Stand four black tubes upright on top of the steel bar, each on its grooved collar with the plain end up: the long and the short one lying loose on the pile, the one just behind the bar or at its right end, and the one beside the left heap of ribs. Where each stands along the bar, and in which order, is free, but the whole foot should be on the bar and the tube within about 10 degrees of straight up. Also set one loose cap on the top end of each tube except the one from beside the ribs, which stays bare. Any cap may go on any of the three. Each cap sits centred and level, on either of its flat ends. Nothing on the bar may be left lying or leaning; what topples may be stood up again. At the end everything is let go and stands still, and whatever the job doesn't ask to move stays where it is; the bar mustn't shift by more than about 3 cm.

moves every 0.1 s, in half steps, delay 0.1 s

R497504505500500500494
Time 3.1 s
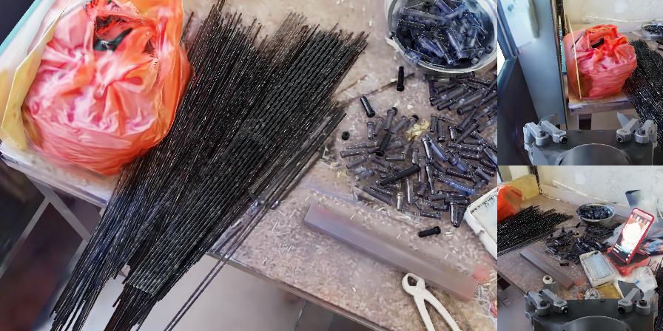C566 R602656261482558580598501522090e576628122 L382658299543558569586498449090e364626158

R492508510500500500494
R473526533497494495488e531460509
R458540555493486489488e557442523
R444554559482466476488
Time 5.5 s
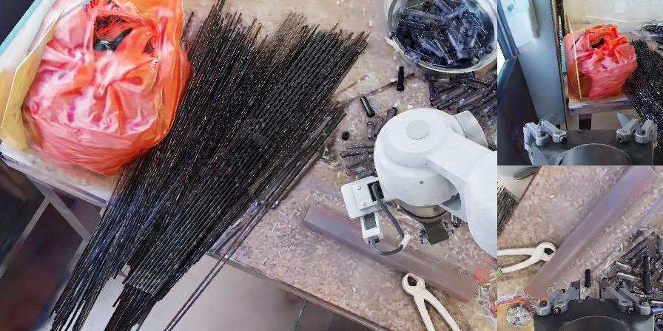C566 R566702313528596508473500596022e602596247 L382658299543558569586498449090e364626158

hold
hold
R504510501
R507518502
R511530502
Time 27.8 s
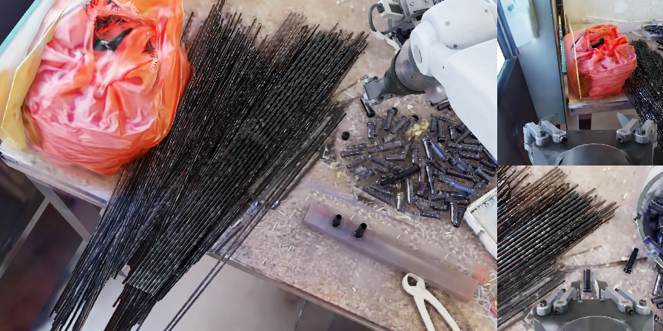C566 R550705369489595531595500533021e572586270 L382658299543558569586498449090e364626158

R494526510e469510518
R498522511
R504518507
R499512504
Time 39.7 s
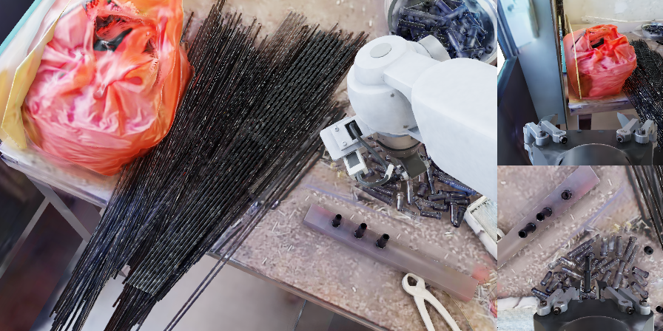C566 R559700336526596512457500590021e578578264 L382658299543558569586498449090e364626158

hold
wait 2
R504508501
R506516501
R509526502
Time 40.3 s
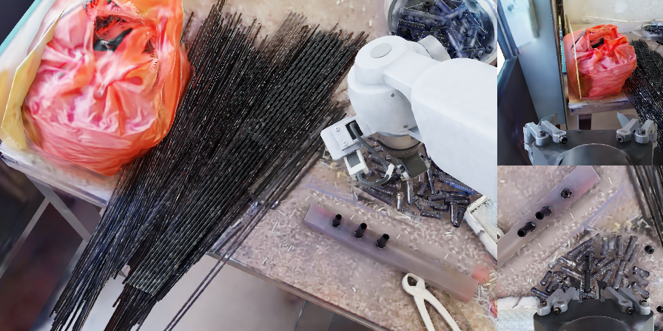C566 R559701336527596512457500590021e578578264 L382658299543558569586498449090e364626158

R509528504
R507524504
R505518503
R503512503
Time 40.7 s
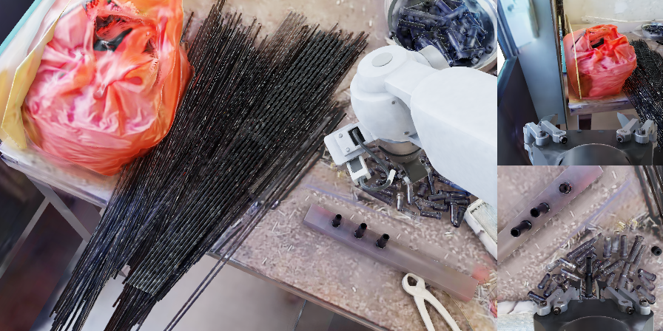C566 R561706336527596512457501590021e578581265 L382658299543558569586498449090e364626158

R502508501
R500504502502500501494
R500502502502500501494
R501502498500500500489
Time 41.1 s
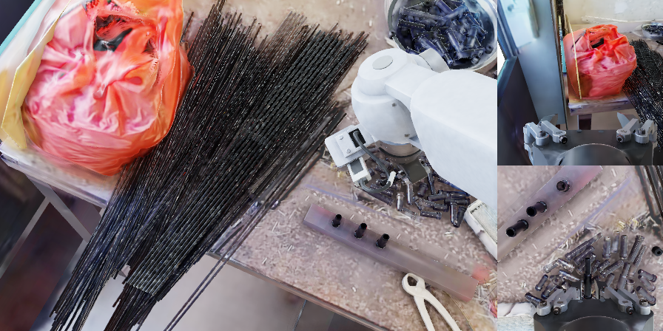C566 R561707337526596513457500590018e578582265 L382658299543558569586498449090e364626158

R500500500500500500490
R500500500500500500492
R500502500500500500493
R500502500500500500495
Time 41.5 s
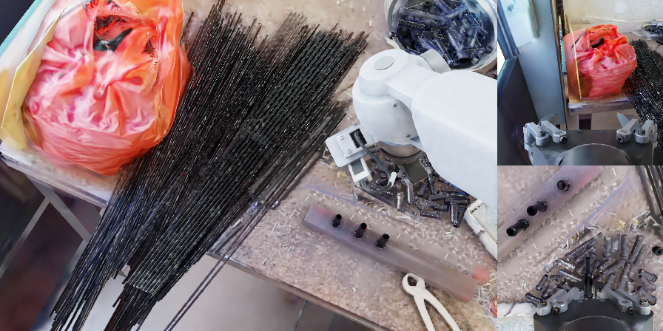C566 R561707337526596513457500590012e578582265 L382658299543558569586498449090e364626158

R500494498500500500495
R500486498500500500504
R499466486502508510500
R498450474505514521500
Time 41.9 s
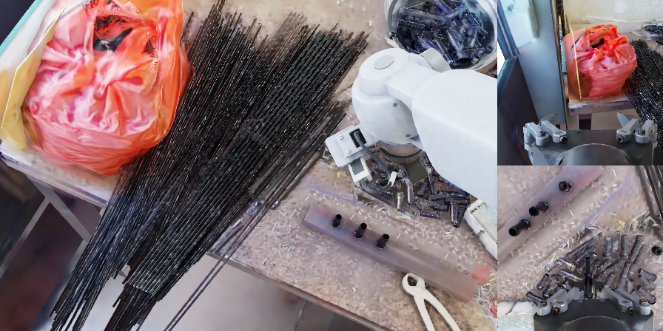C566 R561705336525596513458499591012e581581263 L382658299543558569586498449090e364626158

R495456470512526540500
R488472468515536554500
R495482462516540560500
R491482463516538560500
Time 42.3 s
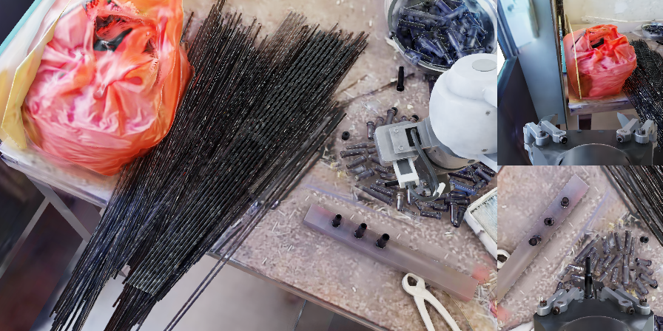C566 R560698330499598518481482596012e598581246 L382658299543558569586498449090e364626158

R490488459517538562500
R490492459517538562500
R492494457514538560500
R492494459514538560500
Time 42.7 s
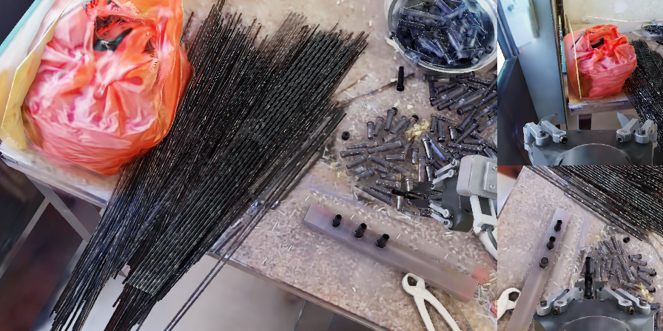C566 R559695323464586536520470593012e614593220 L382658299543558569586498449090e364626158

R492496459514538560500
R496500456514538560500
R496502456514538558500
R497508453512540559500
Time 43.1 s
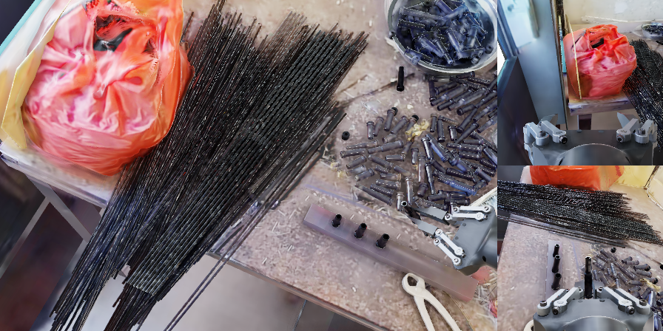C566 R558693315444559558557476579012e619603198 L382658299543558569586498449090e364626158

R496512458511536555500
R498518457510532549500
R499526461506522534500
R497536462500512518500
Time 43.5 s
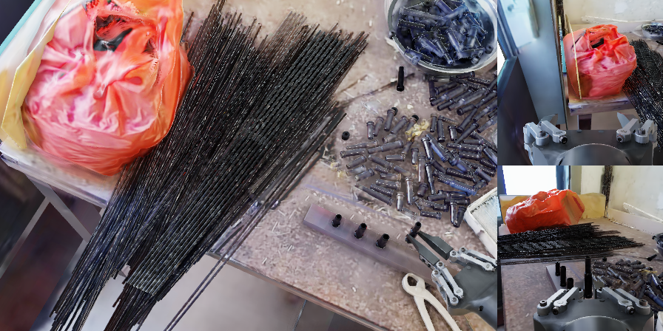C566 R558695307444530577581498559012e619607191 L382658299543558569586498449090e364626158

R500526482500504508500
R503518495
R504508501
R502508500
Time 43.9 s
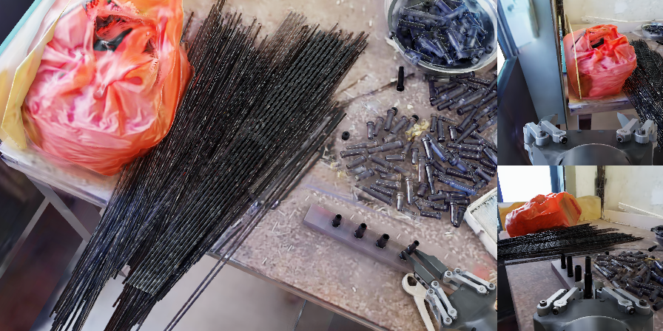C566 R557698304444528578582501558012e620607193 L382658299543558569586498449090e364626158

R504506501e501494514
R502502501e501494512
R502502501
R504502501
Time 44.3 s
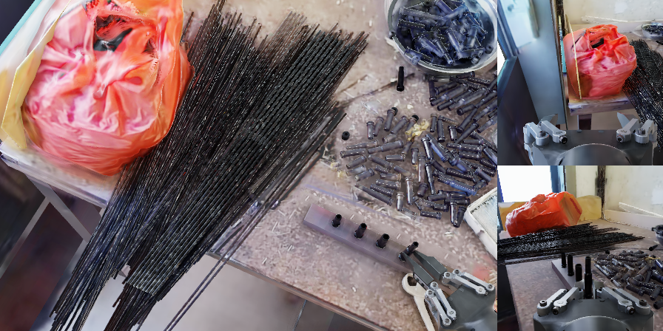C566 R557699304444527578581501558012e620607195 L382658299543558569586498449090e364626158

R502502501
hold
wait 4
R502502500500502500514
R502502500500502500510
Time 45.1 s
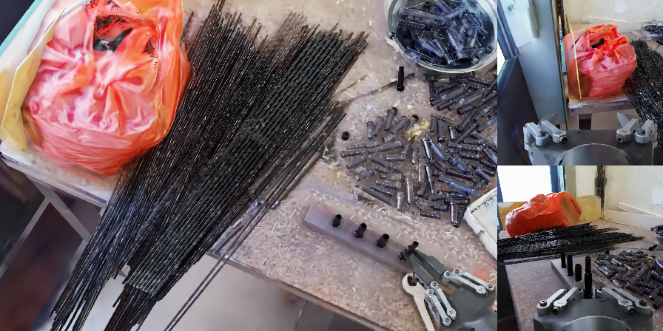C566 R557699305445527579582501557014e620607195 L382658299543558569586498449090e364626158

R500500498500500500506
R498496500
R498496500
R498496500
R500494500
R501492498
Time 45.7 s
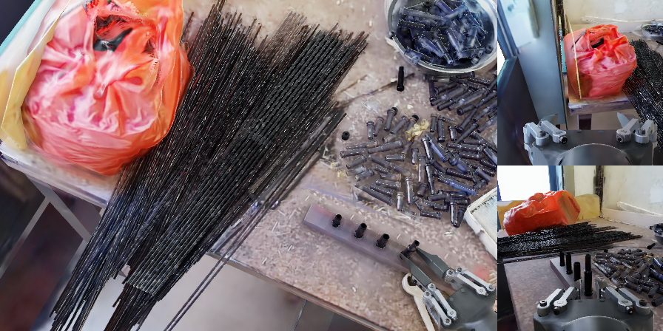C566 R558700304445528579582500557022e620607194 L382658299543558569586498449090e364626158

R505480488
R510468481
R517438477
R517414475
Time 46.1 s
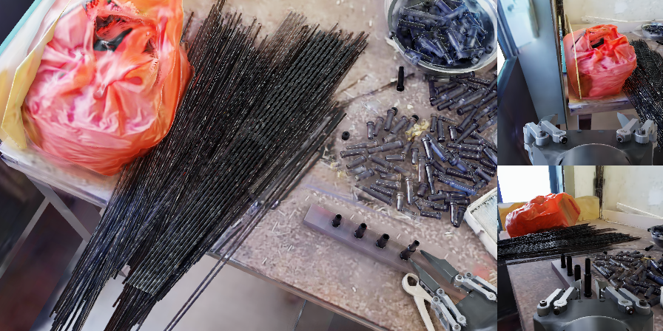C566 R560695301445529578582501557022e619606186 L382658299543558569586498449090e364626158

R503398497488494484500
R486394518475486471500
R455422562472480461500
R435480590469478456500
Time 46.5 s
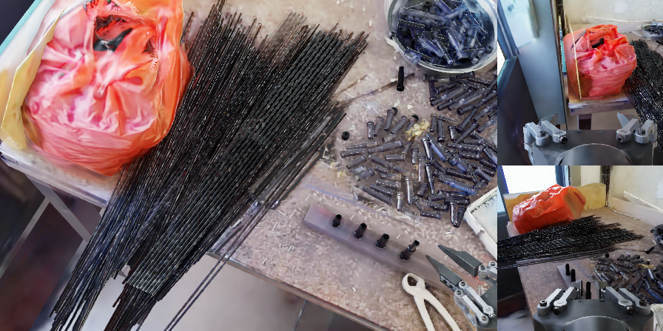C566 R560681301446548569579499562022e615607171 L382658299543558569586498449090e364626158

R429520597465476455500
R443532598463480456500
R459538604462480454500
R467540609462480454500
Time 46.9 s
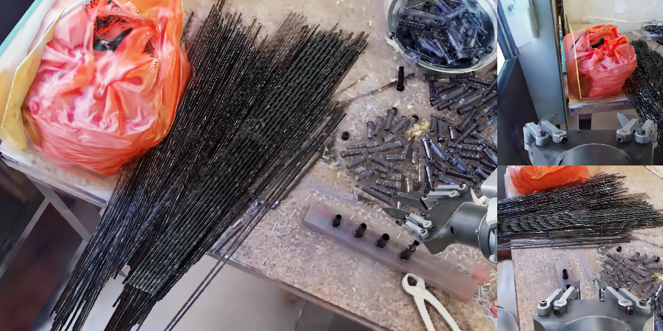C566 R545687321461583539564495577022e613596216 L382658299543558569586498449090e364626158

R480538614462482454500e369412735
R491540615462482454500e323420722
R510542617470488460500
R513542614480494470500
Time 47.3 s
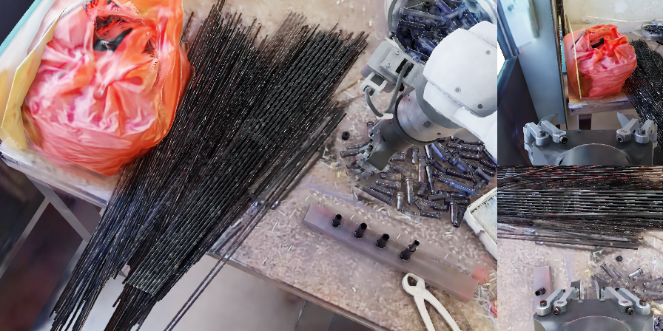C566 R539695342485598509551500586022e588585258 L382658299543558569586498449090e364626158

R512544585490500484500
R507538562e427530546
R510528533e460512522
R507516513
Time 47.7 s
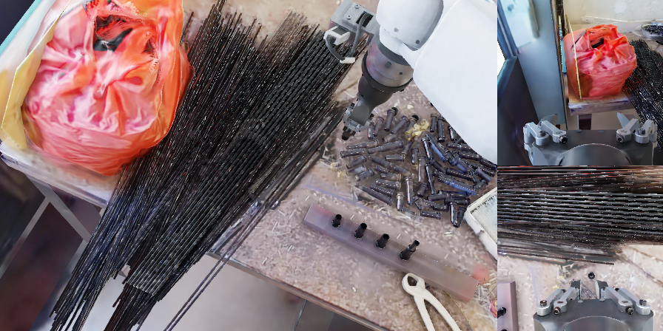C566 R540703355491599505550501586022e569589272 L382658299543558569586498449090e364626158

R505506503
R502504501
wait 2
R500510502
R499516502
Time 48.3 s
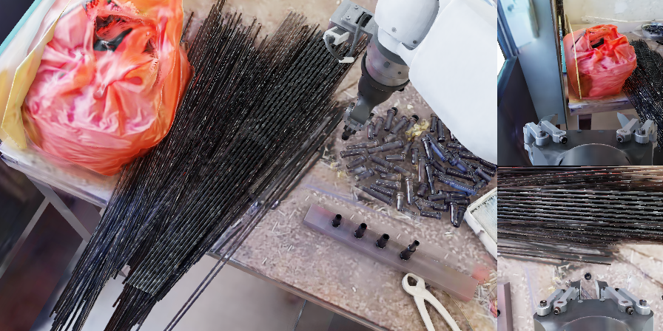C566 R541704355491600505551500586022e567590273 L382658299543558569586498449090e364626158

R498524500
R499528502
R499526502
R499520502e487502505
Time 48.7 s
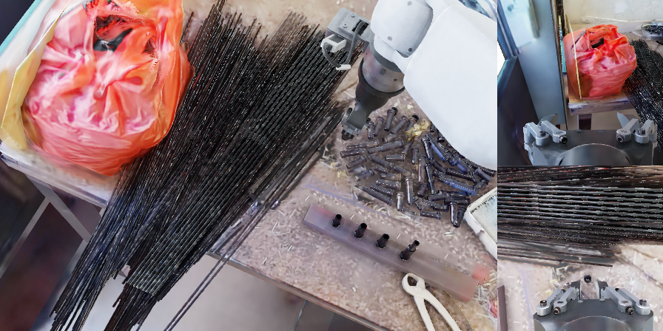C566 R540708355491600505550500586022e567592274 L382658299543558569586498449090e364626158

R499510502e487494505
R504504501
R503500503
hold
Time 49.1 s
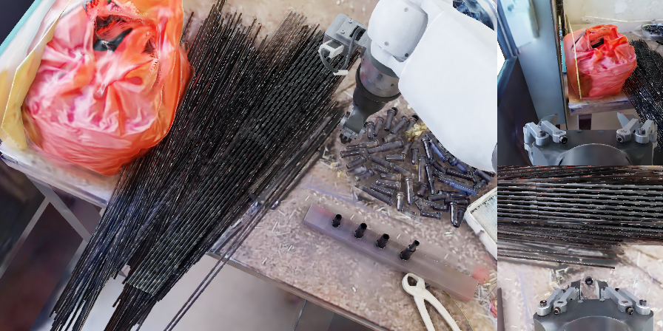C566 R540710355491600504551501586022e565593275 L382658299543558569586498449090e364626158

R500500502502498500494
R500500502502498500494
R500500500500500500489
R502500501500500500490e492492502
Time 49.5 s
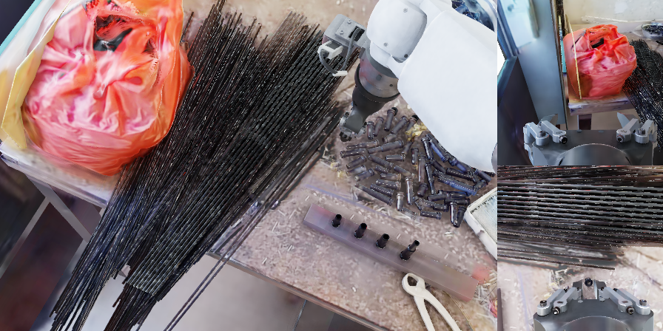C566 R540710355491599505550500587016e565593275 L382658299543558569586498449090e364626158

R502500501500500500492e492492502
R502500501501500498493
R500500500500500500495
R498500499500500502495
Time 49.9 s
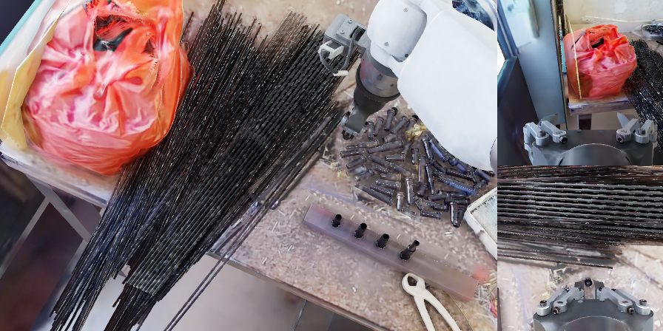C566 R540710356492600505550500587012e564592275 L382658299543558569586498449090e364626158

R500500500500500502504
hold
hold
hold
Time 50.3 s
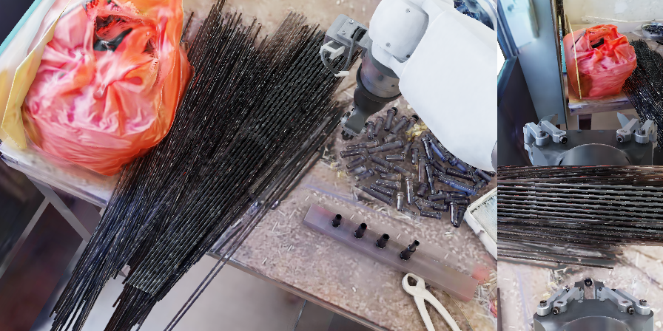C566 R540710356491599505550500587012e564592275 L382658299543558569586498449090e364626158

hold
R498496500
R498494500
R495474503
R495458503
R491448469
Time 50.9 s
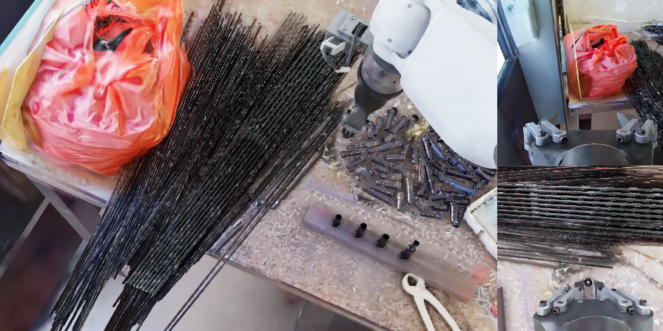C566 R540707356491599505550500586012e565589274 L382658299543558569586498449090e364626158

R487448429
R477452388e548404441
R470456367e546402433
R477468360
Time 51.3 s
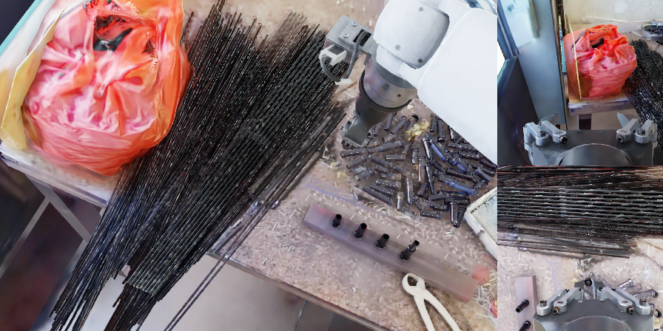C566 R537697342491599507551499586012e572575266 L382658299543558569586498449090e364626158

R478478365
R480498398
R482512426e495466479
R491516461e471466499
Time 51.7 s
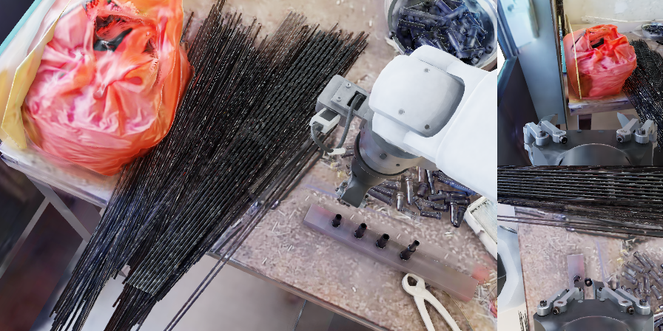C566 R533694319490599506551500586012e580565255 L382658299543558569586498449090e364626158

R503512485
R504510499
R500510500e465482510
R500510500e453474511
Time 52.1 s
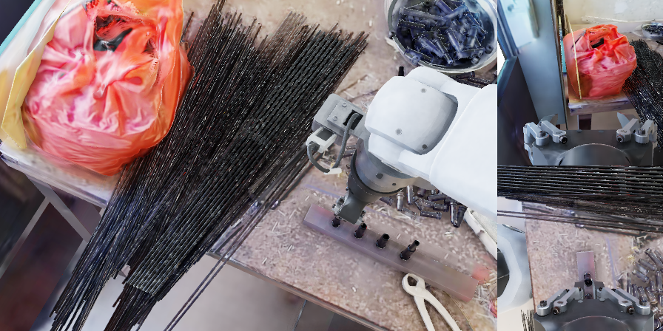C566 R533696316490599505550500586012e576561255 L382658299543558569586498449090e364626158

R507504502
R505502503
R501500504e488494503
Re490494502
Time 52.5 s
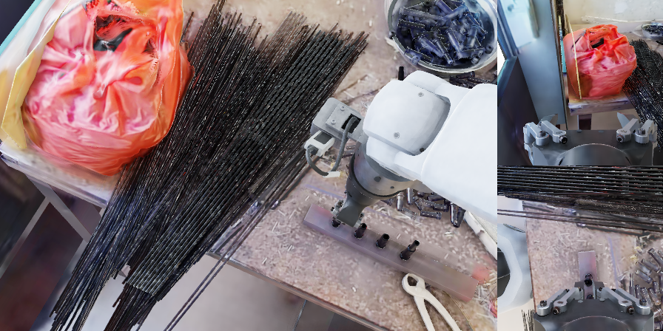C566 R533697315490599505550501587012e571558257 L382658299543558569586498449090e364626158

R503498503
hold
hold
hold
R500500502500500500514
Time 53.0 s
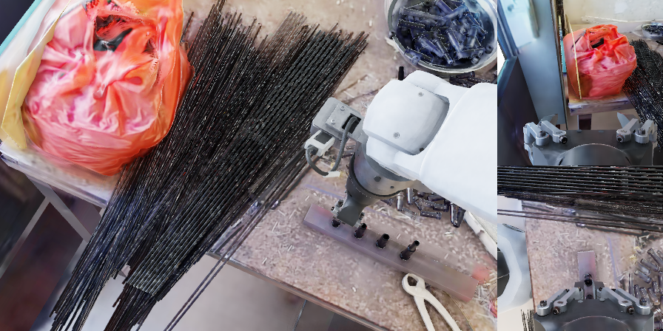C566 R533697316491599505550500587012e570558257 L382658299543558569586498449090e364626158

R500500500500500500509
R500500500500500500506
hold
hold
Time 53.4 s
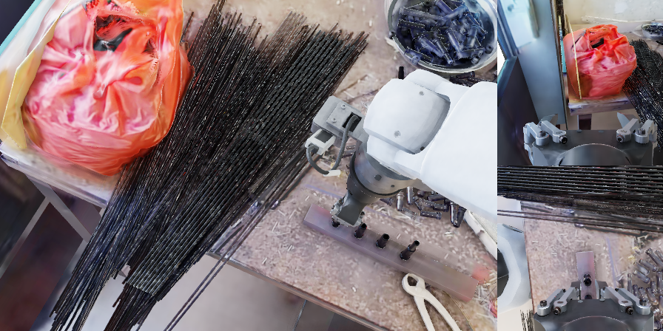C566 R533697316491599505550500587021e570557257 L382658299543558569586498449090e364626158

hold
R500498498
R500496498
R501478498e477474491
R501462496e472462484
R506432499501488496500
R505414497501476494500
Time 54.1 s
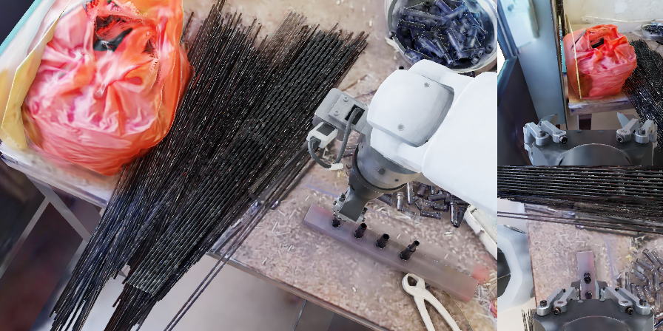C566 R533691316491599505549500587021e566552255 L382658299543558569586498449090e364626158

R526430533502458491500
R548460564502446489500
R567500591503442489500
R571528600503440489500e516570556
